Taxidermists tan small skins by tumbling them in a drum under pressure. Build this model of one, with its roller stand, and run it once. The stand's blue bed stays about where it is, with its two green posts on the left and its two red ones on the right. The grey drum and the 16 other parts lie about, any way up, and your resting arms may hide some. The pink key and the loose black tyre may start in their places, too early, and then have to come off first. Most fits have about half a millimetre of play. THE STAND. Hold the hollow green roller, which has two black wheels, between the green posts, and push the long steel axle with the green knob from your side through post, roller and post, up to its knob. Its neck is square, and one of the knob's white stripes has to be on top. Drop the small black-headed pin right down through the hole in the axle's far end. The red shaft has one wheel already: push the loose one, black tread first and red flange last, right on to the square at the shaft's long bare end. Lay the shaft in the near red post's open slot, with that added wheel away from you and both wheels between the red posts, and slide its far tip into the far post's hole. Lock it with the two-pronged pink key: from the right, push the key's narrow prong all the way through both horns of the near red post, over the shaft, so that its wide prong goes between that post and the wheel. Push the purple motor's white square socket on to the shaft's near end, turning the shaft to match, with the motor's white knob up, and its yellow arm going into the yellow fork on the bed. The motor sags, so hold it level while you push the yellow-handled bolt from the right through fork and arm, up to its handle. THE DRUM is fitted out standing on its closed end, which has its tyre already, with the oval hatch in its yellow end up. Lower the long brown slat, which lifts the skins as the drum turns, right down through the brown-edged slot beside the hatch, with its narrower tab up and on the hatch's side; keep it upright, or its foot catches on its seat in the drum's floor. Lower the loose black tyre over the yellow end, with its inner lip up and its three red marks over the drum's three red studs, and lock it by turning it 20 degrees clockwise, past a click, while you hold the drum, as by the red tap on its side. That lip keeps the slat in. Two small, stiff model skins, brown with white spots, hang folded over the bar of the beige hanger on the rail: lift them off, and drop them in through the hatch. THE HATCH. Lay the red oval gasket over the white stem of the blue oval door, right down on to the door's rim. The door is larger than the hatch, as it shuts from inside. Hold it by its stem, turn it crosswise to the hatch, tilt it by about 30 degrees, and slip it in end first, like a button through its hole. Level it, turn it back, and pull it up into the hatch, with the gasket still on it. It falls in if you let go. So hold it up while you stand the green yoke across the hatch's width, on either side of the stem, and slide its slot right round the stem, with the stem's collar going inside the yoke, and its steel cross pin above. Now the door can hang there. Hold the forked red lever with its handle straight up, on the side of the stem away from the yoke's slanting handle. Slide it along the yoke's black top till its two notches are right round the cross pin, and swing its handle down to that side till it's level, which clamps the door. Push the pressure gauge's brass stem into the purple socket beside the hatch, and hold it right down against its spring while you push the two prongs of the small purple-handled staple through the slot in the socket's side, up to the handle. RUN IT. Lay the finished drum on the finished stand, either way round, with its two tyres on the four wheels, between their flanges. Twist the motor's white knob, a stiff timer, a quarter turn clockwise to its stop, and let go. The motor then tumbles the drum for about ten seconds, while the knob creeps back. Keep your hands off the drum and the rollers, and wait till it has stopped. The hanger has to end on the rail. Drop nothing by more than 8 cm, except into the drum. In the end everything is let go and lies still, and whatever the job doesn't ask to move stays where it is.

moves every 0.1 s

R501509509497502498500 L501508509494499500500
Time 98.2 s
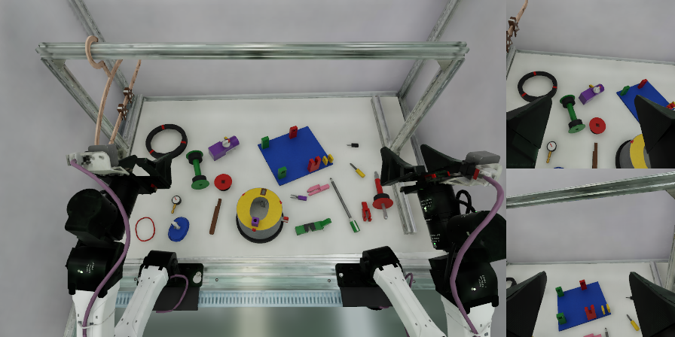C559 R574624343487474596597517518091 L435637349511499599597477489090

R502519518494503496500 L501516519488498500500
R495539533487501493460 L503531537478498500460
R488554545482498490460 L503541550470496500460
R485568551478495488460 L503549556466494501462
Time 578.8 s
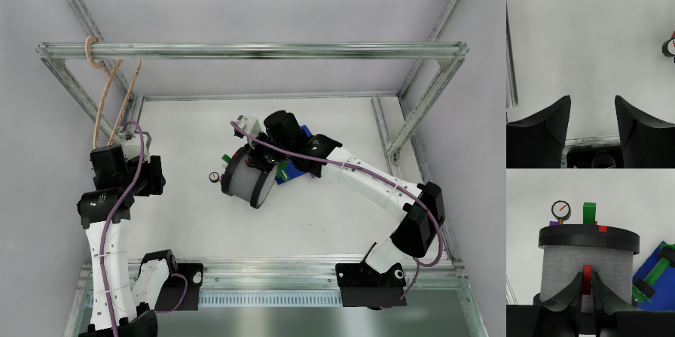C559 R490677370426558535542498591012 L425675354506567574600498494047

R541492527498518494490
R543494530498519494490
R544495532498520495490
R544497534499521495490
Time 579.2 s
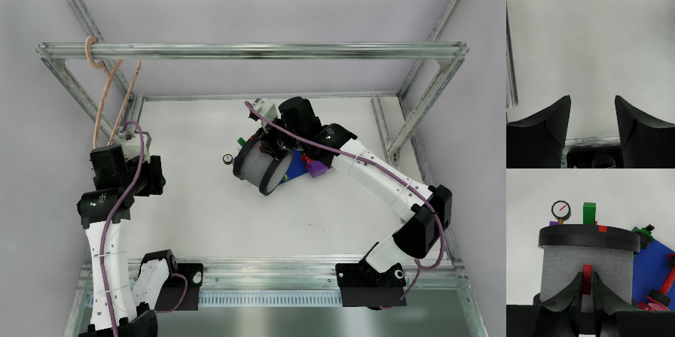C559 R501672379433558547556497583012 L425675354506567574600498494047

R544499535499521495490
R542500537499521495490
R541502538499521495490
R537505540499521496490
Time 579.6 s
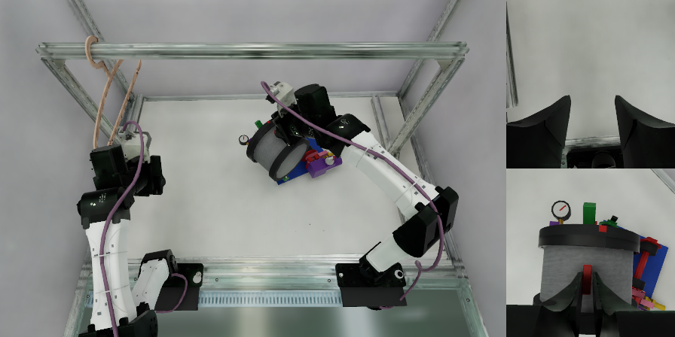C559 R512668390443556560569494572012 L425675354506567574600498494047

R532511541498521495490
R526519541497520495490
R521525542496520494490
R516529540495519494490
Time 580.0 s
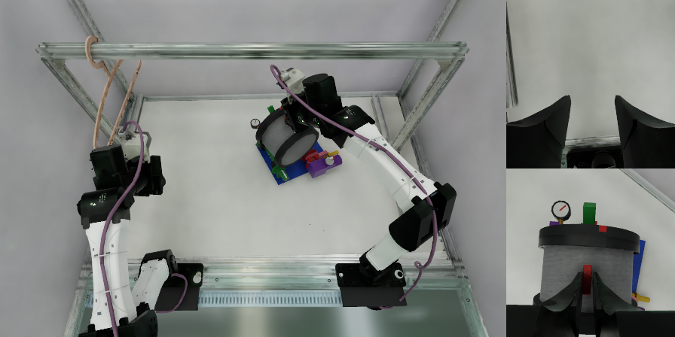C559 R519666399453556568579493561012 L425675354506567574600498494047

R512528539496518495490
R508525536497515496490
R505523533497513497490
R502521530498510497490
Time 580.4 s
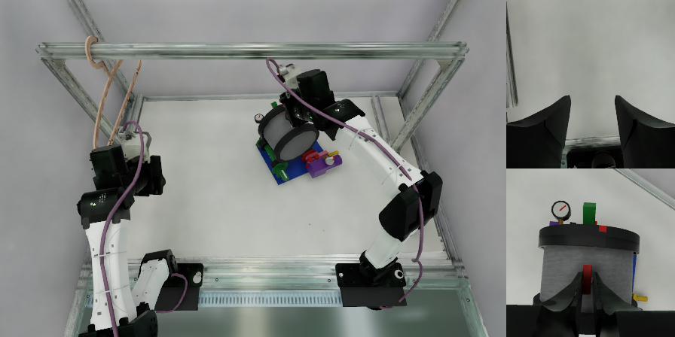C559 R519670407460558571584492553012 L425675354506567574600498494047

R501520528498507497490
R502520523498506497490
R503519519498506497490
R504518515498506497490
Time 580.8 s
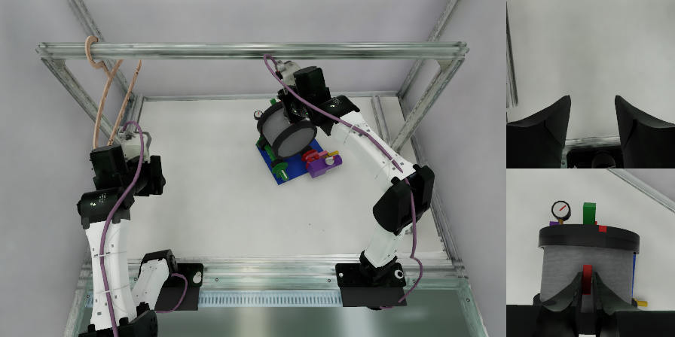C559 R519671410462558572585492552012 L425675354506567574600498494047

R504517513498505497490
R504516512498505497490
R504516512498505497490
R504516512498505497490
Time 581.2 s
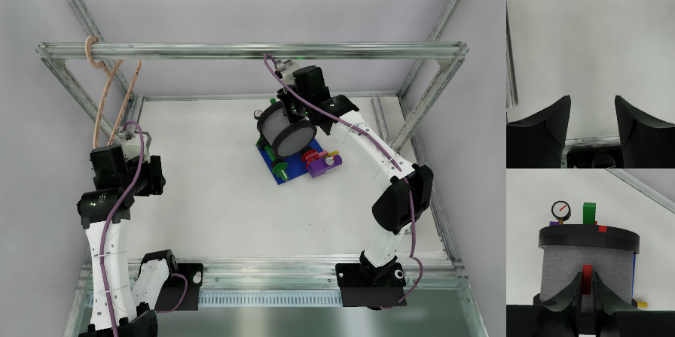C559 R518671411462558572585492552012 L425675354506567574600498494047

R504516511498505497490
R505513507498504498490
R504505503499503499490
R503498500
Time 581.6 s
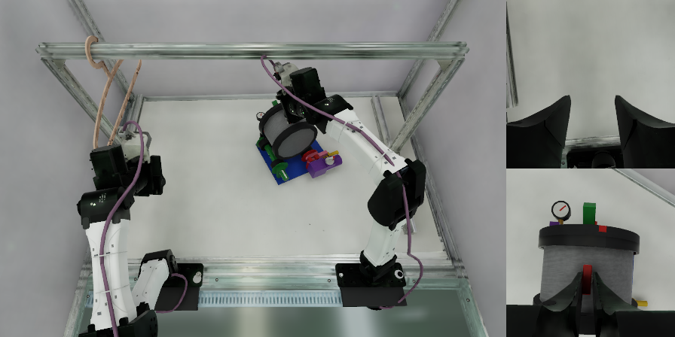C559 R519676414467561572587491548012 L425675354506567574600498494047

R501496499
R499496498
R499496498
R499496498
R499499498
R499502498
R498505498
R498508498
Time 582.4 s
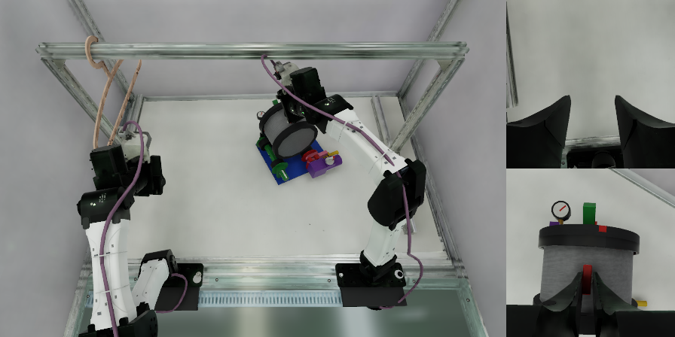C559 R519676415467560573588491547012 L425675354506567574600498494047

R499511498
R500515497
R501518495
R501518494
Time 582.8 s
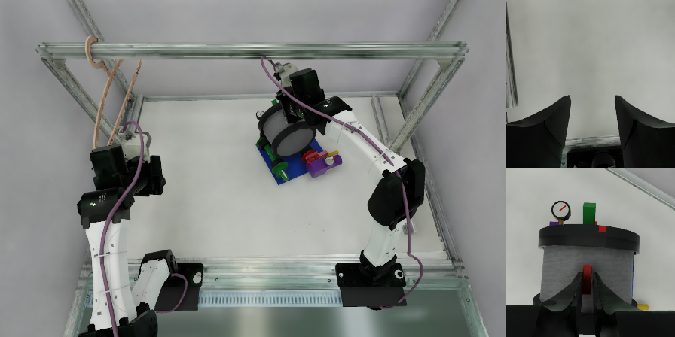C559 R519678415466560573588491547012 L425675354506567574600498494047

R501516494
R500513495
R500510495
R500509495
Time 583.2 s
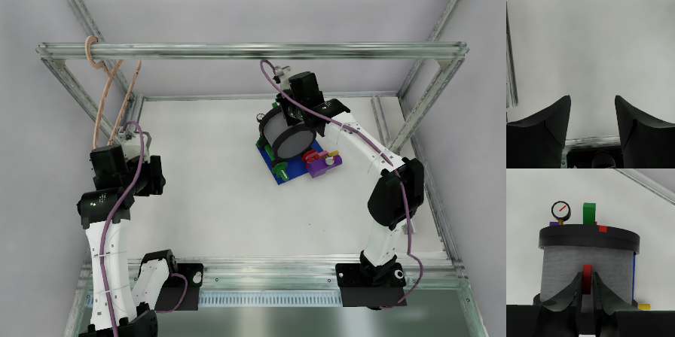C559 R519680415467560573588491547012 L425675354506567574600498494047

R500508495
R500508494
R501507494
R501506494
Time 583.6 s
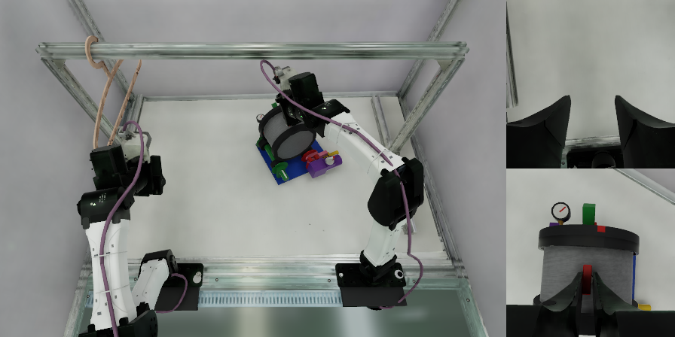C559 R519680415467560573588491547012 L425675354506567574600498494048

R501506494
R501506494
R501505494
R501503494
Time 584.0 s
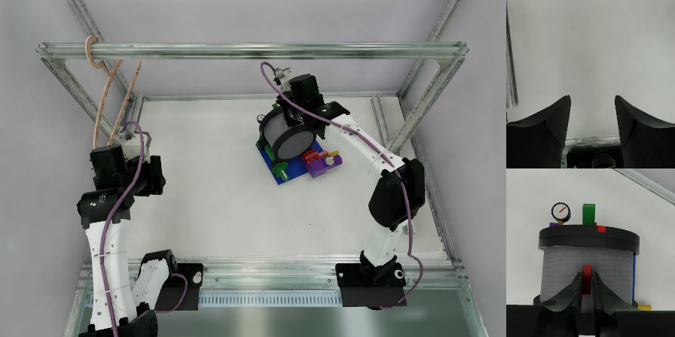C559 R519681415467559574588491547012 L425675354506567574600498494048

R500503495
R500503496
R500503497
R501503497
R501503497
R501505496
R502507495497499498490
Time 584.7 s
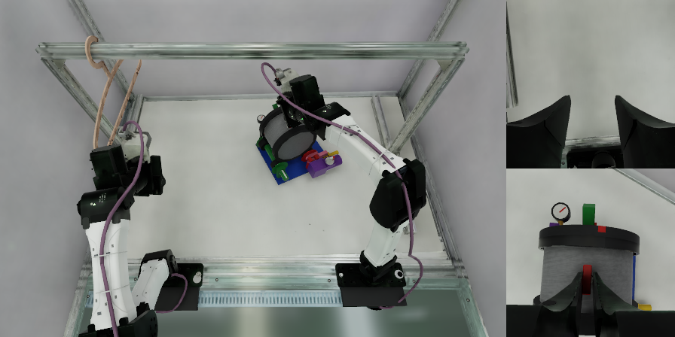C559 R520681415467559574588491547012 L425675354506567574600498494048

R503510494496499498490
R503512494495499497490
R503514493495499497490
R502515493494499497490
R503515493494499497490
R502515493494499497490
R502515493494499497490
R502515493494499497490
R503515493494499497490
R502515493494499497490
R502515493494499497490
R502514493495499497490
R502514493495499497490
R502514494495499497490
R502514494495499497490
R503514494495500497490
R502513494495499497490
R502513494495499497490
R503513495495500497490
R502512495496500497490
R502512495496500497490
R503512496496500497490
R503512496496500498490
R502507497498500499516
R500502499499500499516
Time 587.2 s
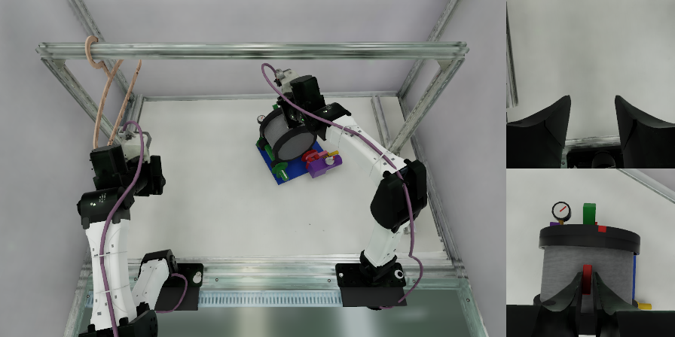C559 R520683413467562571587492548019 L425675354506567574600498494048

R499499499500500500515
R497485509506501502500
R501483505505503502500
R504482500504504501500
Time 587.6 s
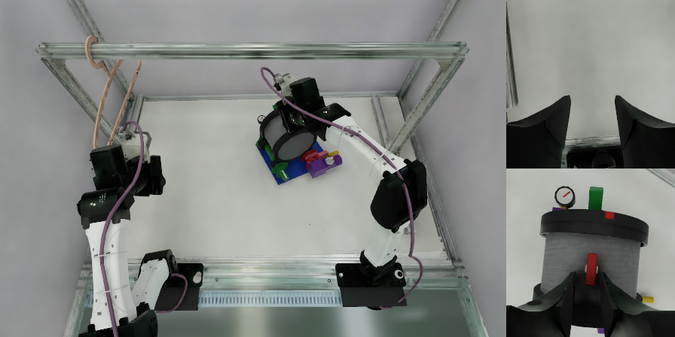C559 R521684411467565569586492550027 L425675354506567574600498494048

R505477494504503502500
R504473490505501503500
R503470486508495505500
R501467485510490507500
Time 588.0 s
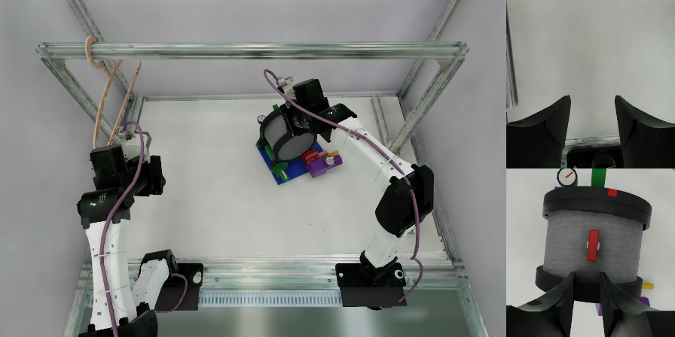C559 R523683404465568565585493553027 L425675354506567574600498494048

R507474478510483507500
R512483474508477505500
R521494473505473503500
R525499473504471500500
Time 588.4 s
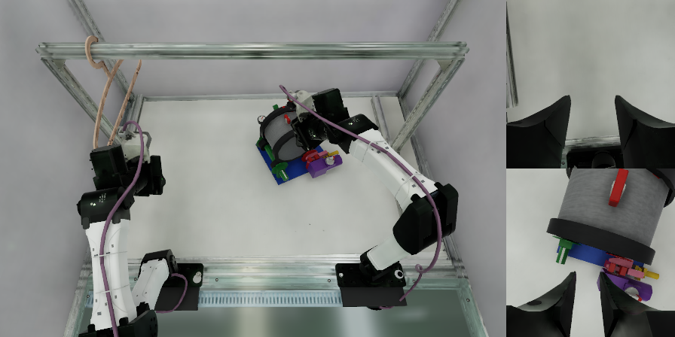C559 R530685391453571552572498569027 L425675354506567574600498494048

R527500473502469499500
R529503472501467498500
R529500477500466499500
R529501481500466500500
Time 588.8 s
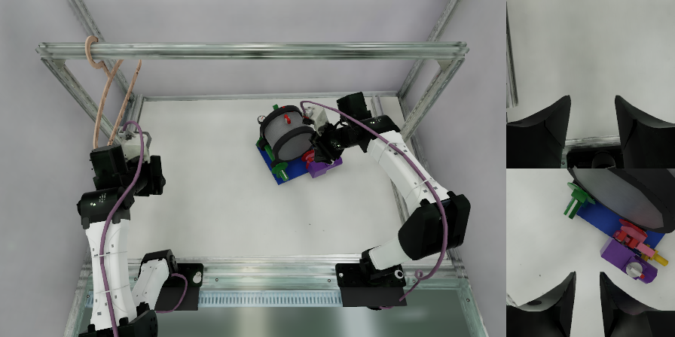C559 R543690379444578529551505586027 L425675354506567574600498494048

R525498493502467501500
R522495507505467503500
R519498524509468504500
R519502533512468504500
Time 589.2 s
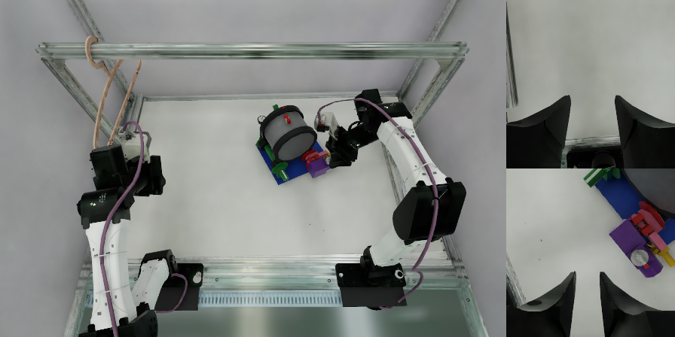C559 R552692376438578506525512596027 L425675354506567574600498494048

R517509539514468504500
R515514542516468503500
R512519539515469503500
R509522536515470502500
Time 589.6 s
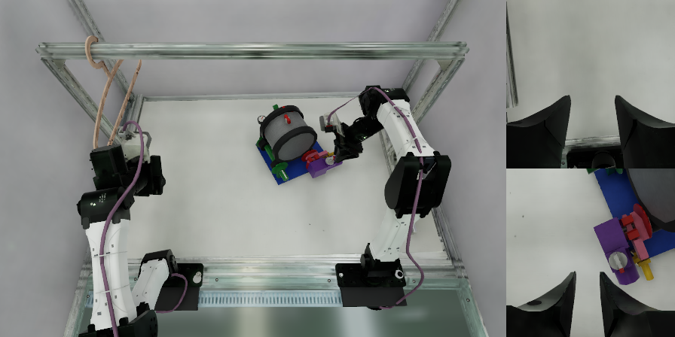C559 R557698384436577491497509600027 L425675354506567574600498494048

R506523531514472502500
R504523527513473501500
R502522526512478501500
R502520526511482500500
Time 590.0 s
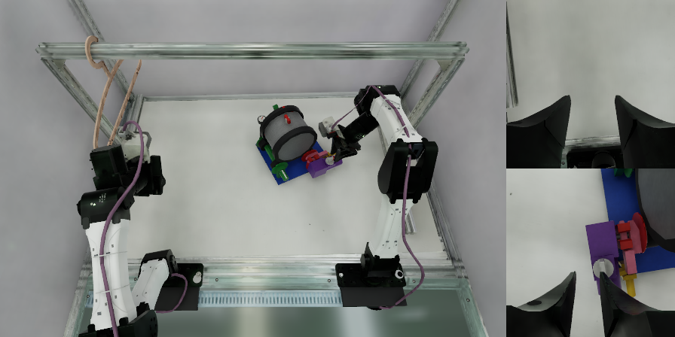C559 R557705388437575480473503596027 L425675354506567574600498494048

R502514521509488499500
R503508516508493498500
R504503512506496498500
R504501511505498497500
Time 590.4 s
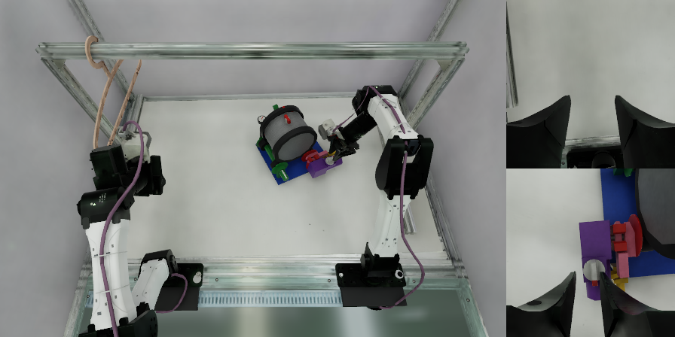C559 R557707390437575478466500594027 L425675354506567574600498494048

R504502511505499497500
R504502511504499497500
R504502511504500498500
R503502510504500498500
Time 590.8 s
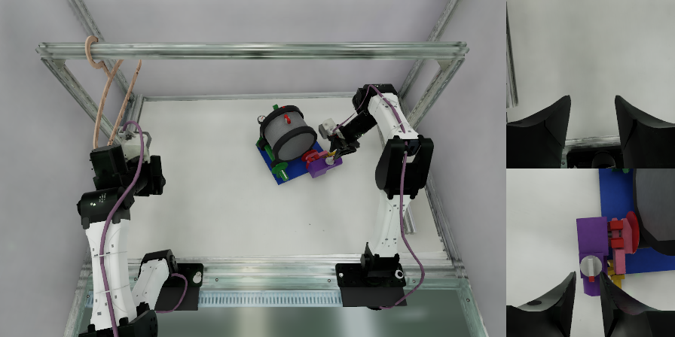C559 R558707391439576479466498594027 L425675354506567574600498494048

R501503507
R500503506
R500503506
R500502506
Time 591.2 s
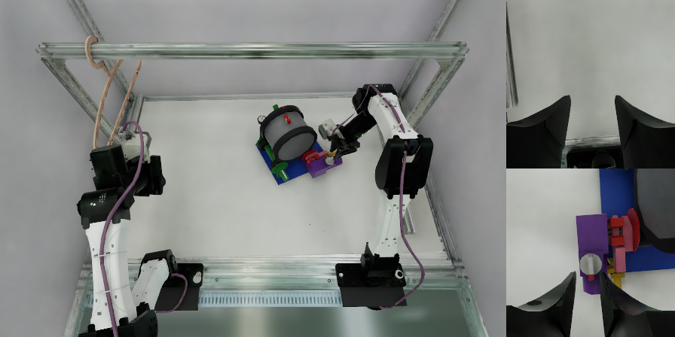C559 R558708392439577479465498594027 L425675354506567574600498494048

R500501505
R499500503
R499500502
hold
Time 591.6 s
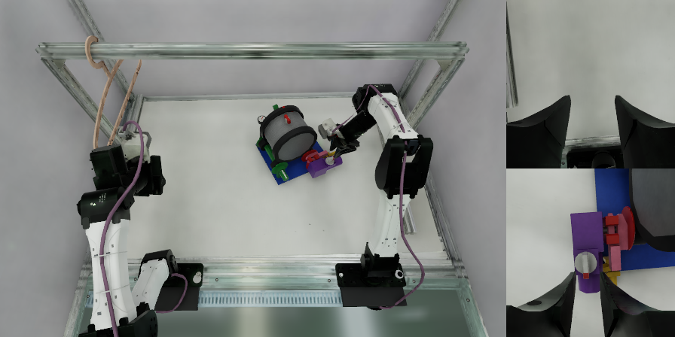C559 R558708393439577481465496594027 L425675354506567574600498494048

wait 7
R500503498
R500506498499499501500
R500509498
R500513498498498501500
R500516497
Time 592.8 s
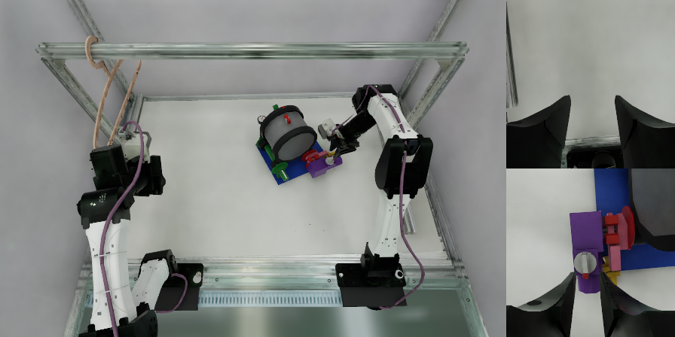C559 R558709393439577481466496594027 L425675354506567574600498494048

R500517497
R500516497
R499514499
R499514499
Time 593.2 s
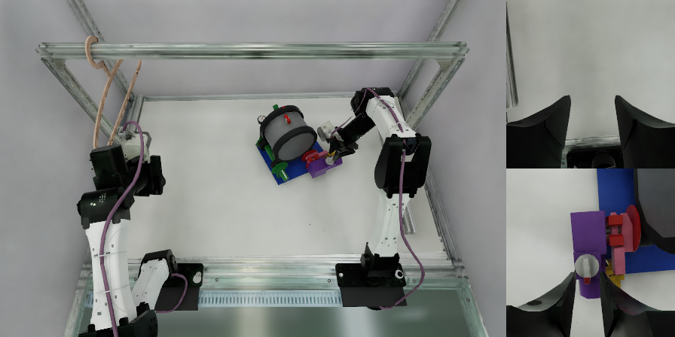C559 R558712393440577480466498594027 L425675354506567574600498494048

R499515499
R500513498500498501473
R500510499501498501473
R500507499501498501482
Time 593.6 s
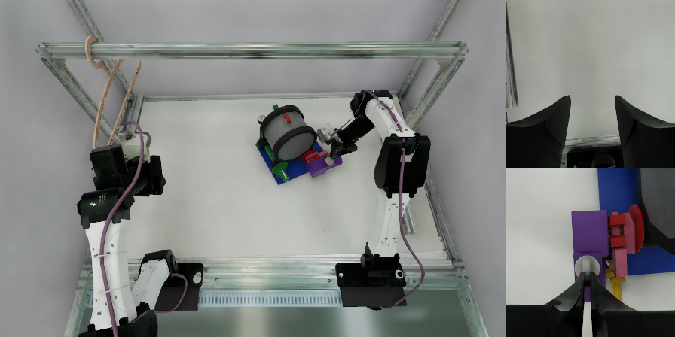C559 R558714393439577479465498594007 L425675354506567574600498494048

R499506499501498500494
R499506499501498501494
R500506499501498501494
R501506499
R500506499
R499506499
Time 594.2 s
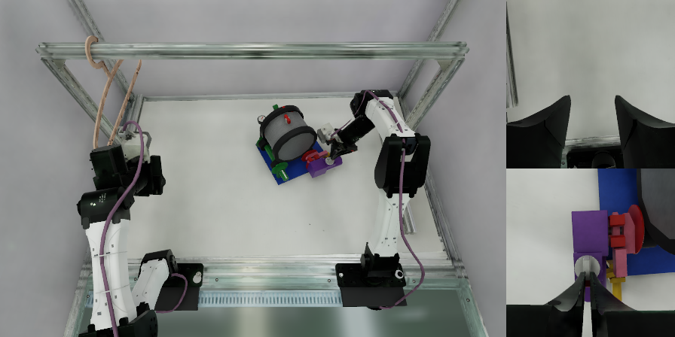C559 R558714393439577479465497594007 L425675354506567574600498494048

R500506499
R500506499
R500506499
R499506499
R499506499
R500503499500499500514
R501500500500499500508
R501502500500499500507
R501503499
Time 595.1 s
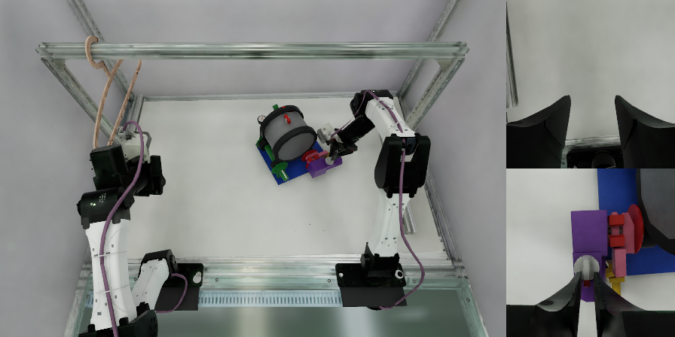C559 R558714393439577480465497594015 L425675354506567574600498494048

R501504499
R501505499
R501505499
R500505498
R500505498
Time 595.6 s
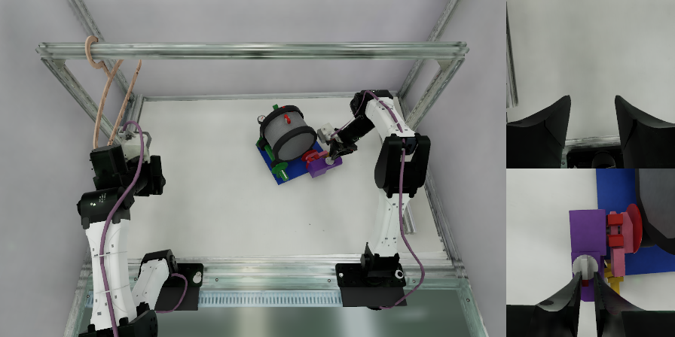C559 R558714393439577480465496593015 L425675354506567574600498494048

R500504497
R501504497
R501502498
hold
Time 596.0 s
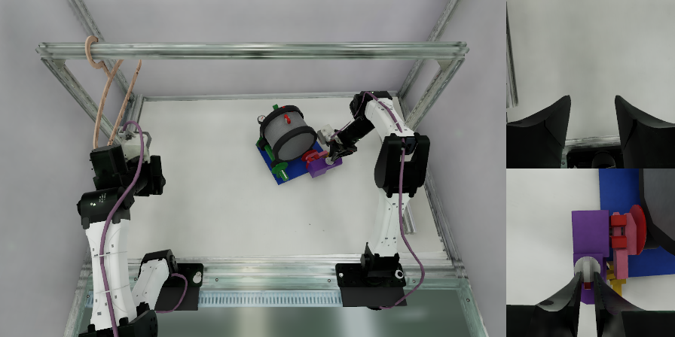C559 R558715393439577479464497593015 L425675354506567574600498494048

hold
hold
hold
R500500500500500500485
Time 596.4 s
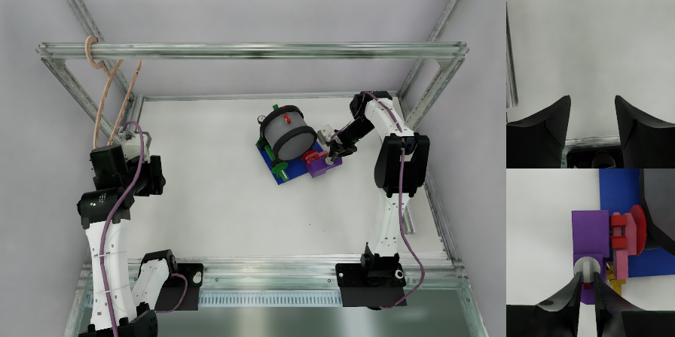C559 R558715393439577479464497593012 L425675354506567574600498494048

R500500500500500500485
R500500500500500500492
R500500500500501500494
R500500500500501500494
R500500500500501500494
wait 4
R500500505501506500494
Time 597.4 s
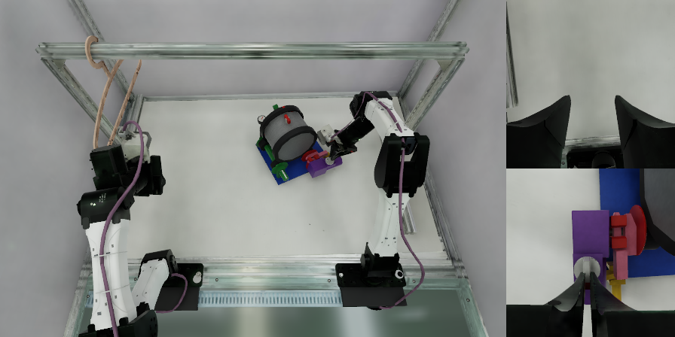C559 R558715393439577479463497593007 L425675354506567574600498494048

R499501509502511500494
R499501512502517501494
R499501514503522501494
R499501516503525502494
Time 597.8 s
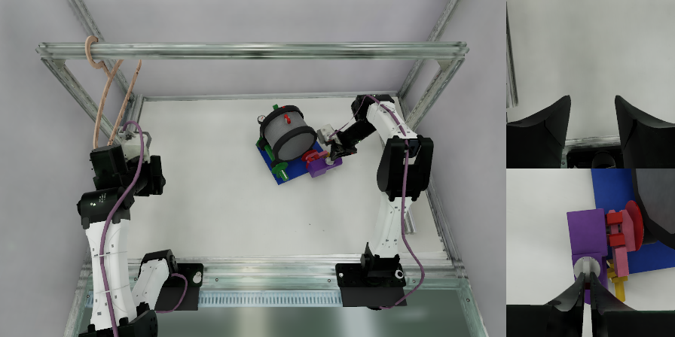C559 R558715393437577487474496597007 L425675354506567574600498494048

R499500517502528502494
R500500518502530502494
R500499517501532502494
R501499517501534502494
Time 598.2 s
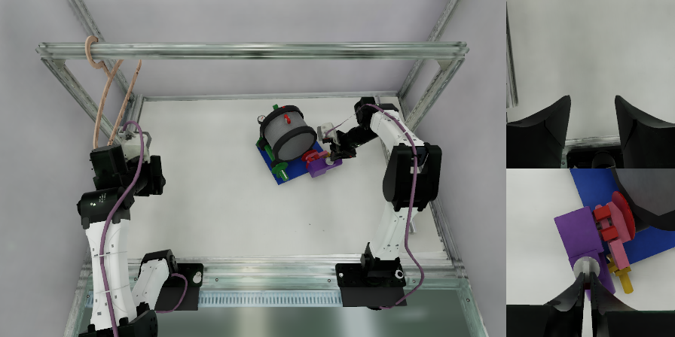C559 R558715393436577503498495600007 L425675354506567574600498494048

R502498517501534503494
R502498516500535503494
R503497516500535502493
R503497515499536502493
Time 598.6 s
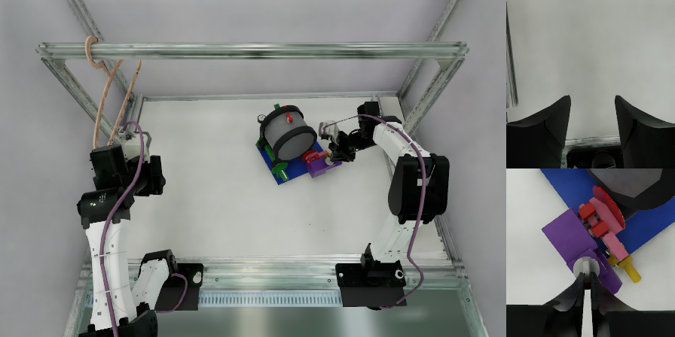C559 R558715393437575520525495597008 L425675354506567574600498494048

R505496515499537501493
R506496514499537501493
R507496513499538501493
R508496512499538501493
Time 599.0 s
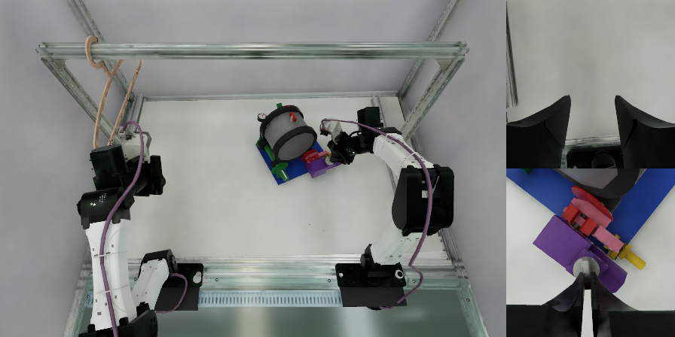C559 R559715394443574536550497587008 L425675354506567574600498494048

R508497511498539501493
R508497510498538501493
R508497508498539501493
R508497507498537502492
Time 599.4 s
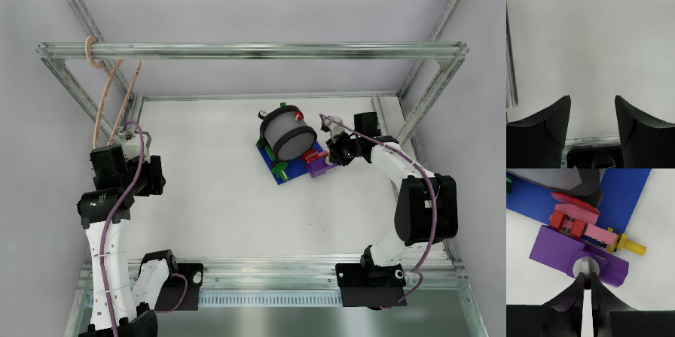C559 R559715394454575548571498570009 L425675354506567574600498494048

R508498505498536502492
R508498504498534502492
R507498503498533502492
R506498502498529501492
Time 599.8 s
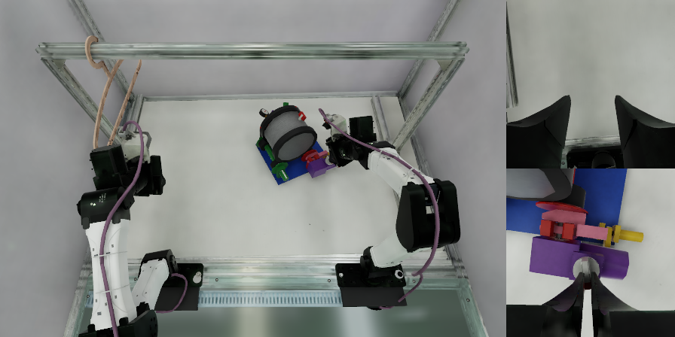C559 R559715394466575557586500552009 L425675354506567574600498494048

R505498501498527501492
R503499500498521502492
R501499499498517502492
R501499499499512502492
